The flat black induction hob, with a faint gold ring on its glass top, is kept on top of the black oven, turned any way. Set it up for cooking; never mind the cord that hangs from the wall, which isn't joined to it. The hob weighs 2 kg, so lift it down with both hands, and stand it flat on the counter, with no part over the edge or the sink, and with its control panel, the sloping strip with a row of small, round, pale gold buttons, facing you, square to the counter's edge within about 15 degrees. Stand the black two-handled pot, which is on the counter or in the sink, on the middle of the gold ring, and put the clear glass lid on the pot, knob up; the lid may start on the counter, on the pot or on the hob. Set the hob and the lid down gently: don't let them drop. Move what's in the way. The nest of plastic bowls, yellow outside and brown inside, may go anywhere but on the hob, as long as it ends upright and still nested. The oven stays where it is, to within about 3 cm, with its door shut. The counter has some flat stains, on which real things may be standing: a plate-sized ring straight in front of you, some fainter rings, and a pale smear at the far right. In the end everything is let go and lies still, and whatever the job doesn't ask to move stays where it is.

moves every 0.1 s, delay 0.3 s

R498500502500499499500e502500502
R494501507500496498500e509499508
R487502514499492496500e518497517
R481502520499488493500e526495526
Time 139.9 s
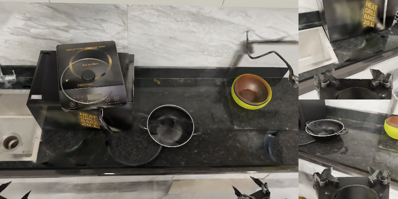C558 R608783336467557576591498542088e610758194 L389787327529559576593502463088e395752185

R474503525499485491500e532493534
R469504528499482489500e535490542
R465504530499480487500e537487551
R463505531499478485500e536483558
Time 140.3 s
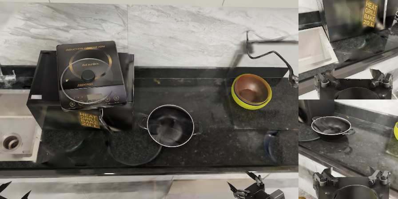C558 R599785345460562567580488559088e620755207 L389787327529559576593502463088e395752185

R460505530499477483500e533479564
R459506529499476482500e528475568
R458506527499476481500e521472571
R461506525500477479500e514469572
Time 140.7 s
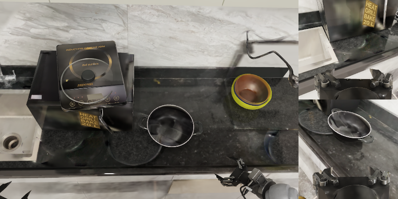C558 R586787356456571555557476578088e632748227 L389787327529559576593502463088e395752185

R462505523501477479500e506467570
R464505521501477479500e499466568
R468505518501479480500e493467563
R473503517502482481500e488467555
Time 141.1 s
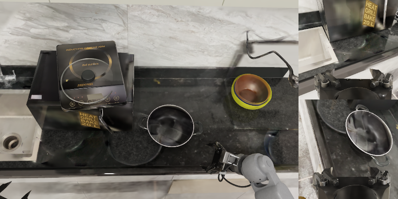C558 R569789366463584541518464591088e638736255 L389787327529559576593502463088e395752185

R477501515502484482500e485469549
R480501512502486484500e484474541
R485500511502489488500e485479531
R489500508502492491500e488484522
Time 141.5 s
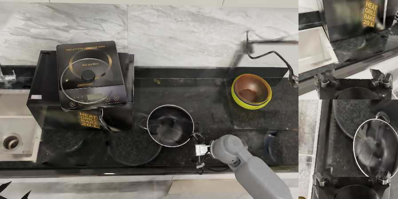C558 R557791373478591534482462591088e635724278 L389787327529559576593502463088e395752185

R495500505501495494500e493491513
R498500501500498498500e497496505
hold
hold
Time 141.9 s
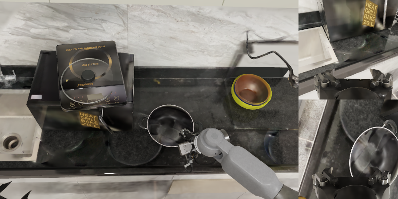C558 R552791376486593534466463586088e630717289 L389787327529559576593502463088e395752185

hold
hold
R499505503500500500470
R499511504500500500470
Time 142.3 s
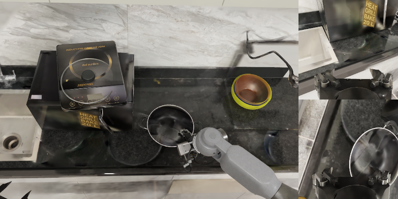C558 R552791376486593534465464586088e629716290 L389787327529559576593502463088e395752185

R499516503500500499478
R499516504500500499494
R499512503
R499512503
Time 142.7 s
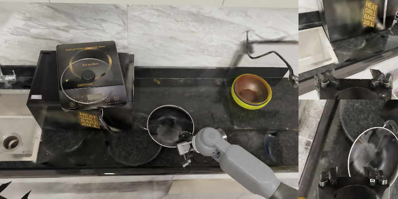C558 R551794378487593535465463586059e629716291 L389787327529559576593502463088e395752185

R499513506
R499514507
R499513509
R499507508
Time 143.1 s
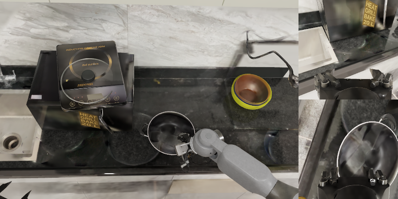C558 R551799378487593533465464587059e628717293 L389787327529559576593502463088e395752185

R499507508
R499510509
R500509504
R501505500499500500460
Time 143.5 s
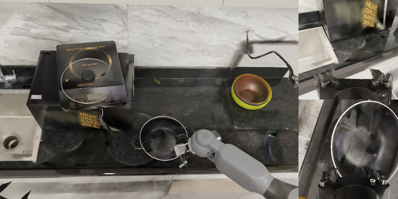C558 R550804381487593534465463586059e627718295 L389787327529559576593502463088e395752185

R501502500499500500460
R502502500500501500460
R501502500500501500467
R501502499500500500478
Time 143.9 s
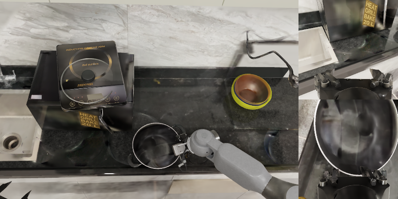C558 R550805382486593534465463586027e627718296 L389787327529559576593502463088e395752185

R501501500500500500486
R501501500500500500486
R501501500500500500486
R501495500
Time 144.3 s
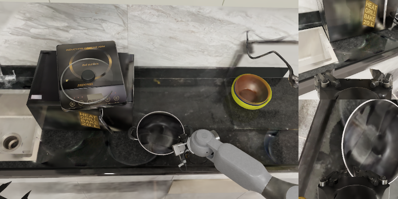C558 R550805382486593534465463586015e627718296 L389787327529559576593502463088e395752185

R501488500
R500483501
R498480503e498490498
R498483504e498491499
R498481506
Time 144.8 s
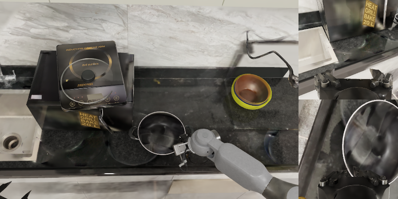C558 R551803380487594532465465587014e627717296 L389787327529559576593502463088e395752185

R497479506
R496476506
R495475506
R495475507503500501490
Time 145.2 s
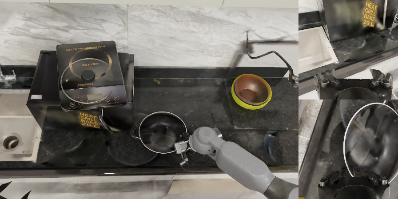C558 R551799380487594532465466587014e627715295 L389787327529559576593502463088e395752185

R495481508503500501490
R496486508503499501490
R495488508503499501490
R495488507503499501490
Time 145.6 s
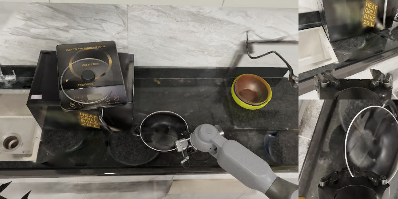C558 R551795380487594531466466588014e627714294 L389787327529559576593502463088e395752185

R495489507503499501490
R495489507503499501490
R495490506503499500490
R495491506503499500490
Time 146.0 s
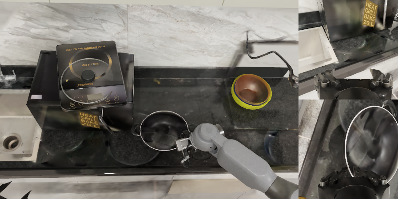C558 R551794380487594531466466588015e627713294 L389787327529559576593502463088e395752185

R495491506503499501490
R495492505503499501490
R495492505503499501490
R495492505
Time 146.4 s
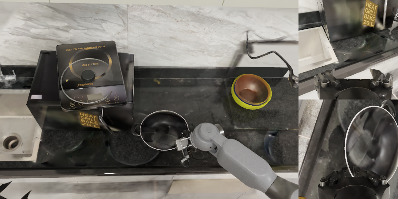C558 R551794380488594532465466587015e627713294 L389787327529559576593502463088e395752185

R495492505
R495492505
R495492506
R495492506
R495492505
R495492505
R497492506e500498499
R503491508503500500490e500496497
R513490511504501499490e501493493
R524489512504503498490e503490488
R535491511503504497490e504489484
R541489511504505497488e504488481
R548488511504506497491e505488477
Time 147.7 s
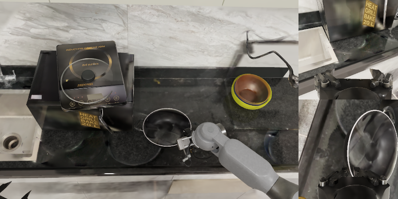C558 R558791384490593535467463587011e627710290 L389787327529559576593502463088e395752185

R551488509504505497491e505488475
R556487508504506497491e505490472
R559486506505507498491e506492470
R559487503505507499491e506495469
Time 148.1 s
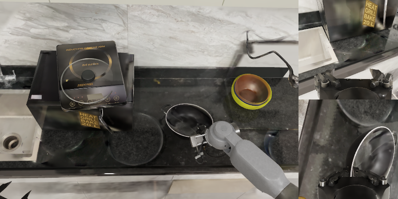C558 R575788386496592539471461588009e629707283 L389787327529559576593502463088e395752185

R558490500504507500491e506498469
R556492497504507501491e506501470
R553495495504507502491e506504470
R549498493504506503491e505507472
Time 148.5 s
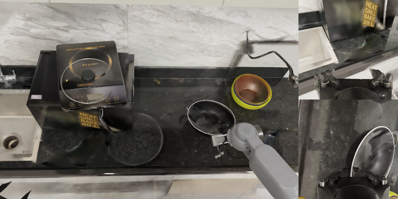C558 R601785387502590544480457588009e632705269 L389787327529559576593502463088e395752185

R544501492504506503491e505509474
R538503492503505503491e505511477
R531505492503503504491e504512481
R525506493503503505491e504512483
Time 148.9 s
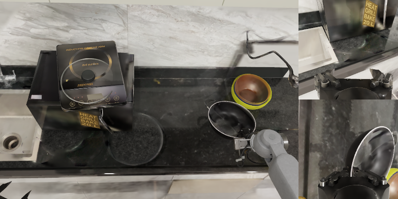C558 R620786383502588547490453588009e634707259 L389787327529559576593502463088e395752185

R521507494503502504491e503512486
R515507496503501504491e503511489
R511506497502501503491e502510492
R508504499502501503491e502508494
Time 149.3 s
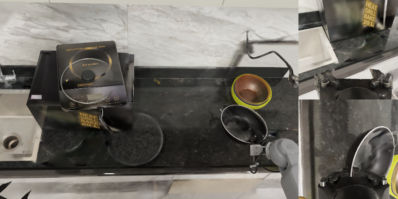C558 R629790380499587549495451587009e636711253 L389787327529559576593502463088e395752185

R505502500e501506495
R503500501e501504497
R500497502e500502499
R499496502
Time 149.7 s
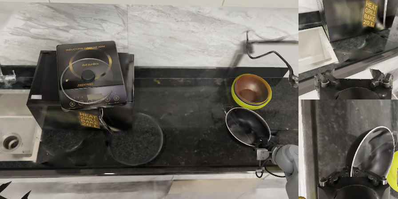C558 R633794378496586551499449586009e636715250 L389787327529559576593502463088e395752185

R499497502
R499497501
R499497501
R499497501
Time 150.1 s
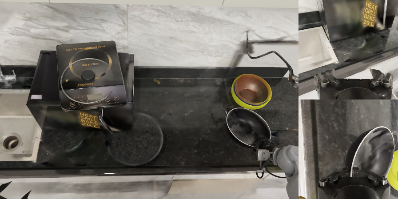C558 R633794378496586551499449586009e637716250 L389787327529559576593502463088e395752185

R500498501
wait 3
R497502497
R494505493
R494510491
R495512493
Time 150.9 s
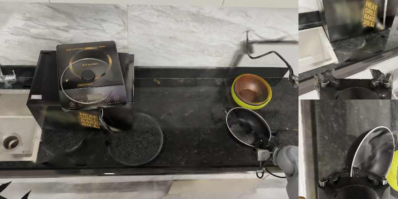C558 R633793378496585552498448585009e636715249 L389787327529559576593502463088e395752185

R497512495
R497513497
R499514497
R499517496
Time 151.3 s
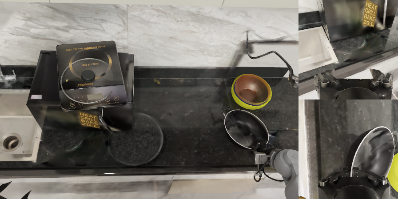C558 R631797376496585552498448585009e636713248 L389787327529559576593502463088e395752185

R498518495
R498517495
R499513496498500501539
R499510496498500501539
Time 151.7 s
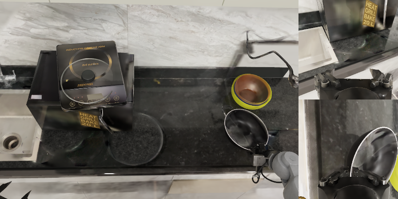C558 R631800376496585553498447585006e636713249 L389787327529559576593502463088e395752185

R500508495498500501532
R498509495498500500513
R499509495
R499509494
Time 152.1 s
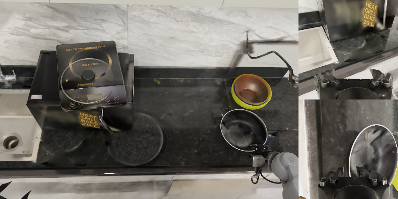C558 R630801377496585553498447585041e636713249 L389787327529559576593502463088e395752185

R499507495
R499505497
R499498496
R500492493
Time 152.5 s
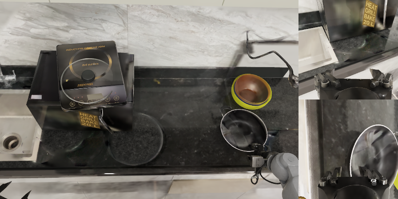C558 R630802376496585552498448585044e636713249 L389787327529559576593502463088e395752185

R502486492
R501485493
R501486492
R500488493
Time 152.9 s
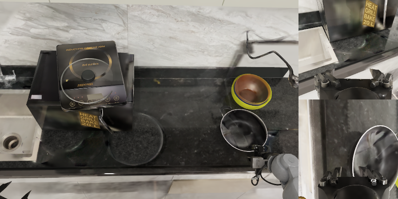C558 R631799373496586551498448586044e635710247 L389787327529559576593502463088e395752185

R501487495500500500518
R500485497500500500518
R501483498501500500512
R500482498
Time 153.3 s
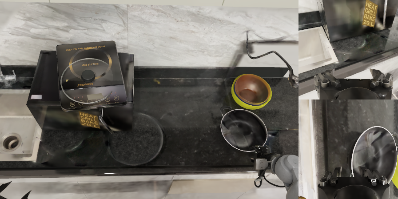C558 R631796370496586551498449586049e633707244 L389787327529559576593502463088e395752185

R501483497
R500483498
R500483499
R500483500500500500527
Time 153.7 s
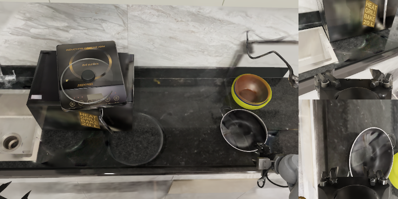C558 R631789369496586551498449586060e632704242 L389787327529559576593502463088e395752185

R500482501501500500527
R501482501501500500519
R501482501501500500505
R501482501
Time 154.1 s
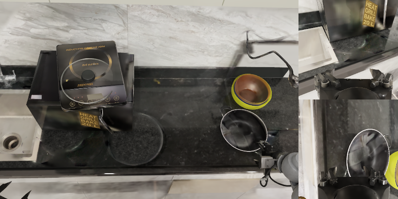C558 R631784369495586551498449586082e632703241 L389787327529559576593502463088e395752185

R501482501
R501482501
R502487501
R502493501
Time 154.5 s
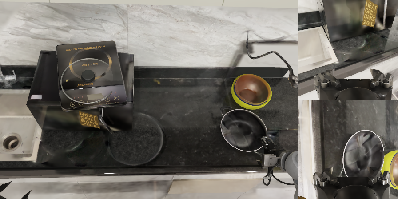C558 R631778368495586551498449586086e631702240 L389787327529559576593502463088e395752185

R501497501
R500497501
R500497501
hold
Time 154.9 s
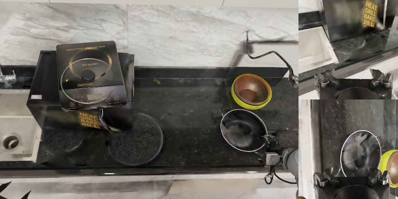C558 R631776369495585552498448586086e631702239 L389787327529559576593502463088e395752185

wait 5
L499499502e498499502
L496496507500502500500e491497507
L491491515500503501500e481495516
L489485523501505501500e473492524
L488480531501506501500e466489533
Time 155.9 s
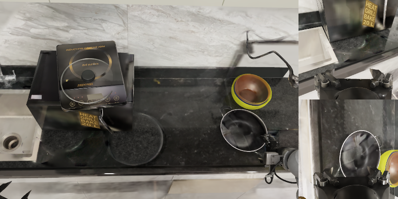C558 R631775369495585552498448585086e631702239 L389787328530559575592502462088e393751187

L488475539501507501500e462486542
L492468547502509500500e460484551
L497462555503510500500e461483560
L504457561503511499500e465482567
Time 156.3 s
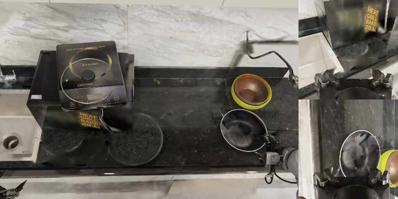C558 R631775369495585552498448585086e631702239 L384779341535558574589504455088e381747200

L514453565504511498500e470481573
L522450567504512497500e477480576
L533448566504513496500e484480579
L541447564505512495500e492482579
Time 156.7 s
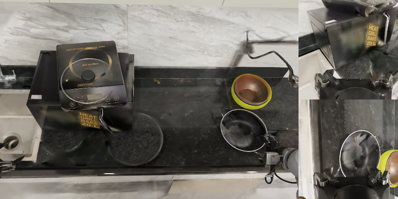C558 R631775369495585552498448585086e631702239 L388760368549553569580505440088e366739229

L548449559505512495500e500483576
L553451553504513494500e507485574
L555455546503513493500e512486569
L553461539502511493500e515489560
